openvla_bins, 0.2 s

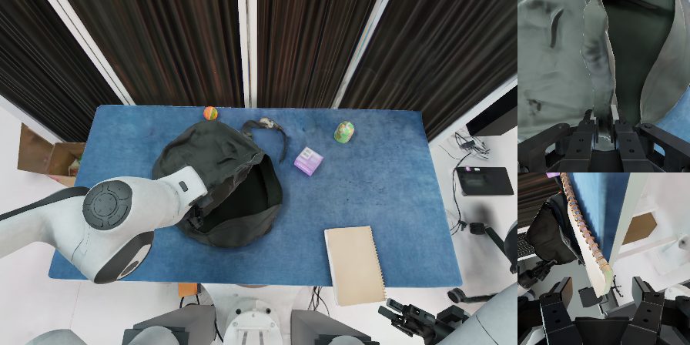R 351 368 754, -84 -40 36, 2 66 76, 60. L -159 79 705, 15 11 98, 56 81 -17, 11. Camera 848, 1 -37 -93

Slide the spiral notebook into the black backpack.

118 121 129 128 128 128 181 128 128 128 128 128 128 0
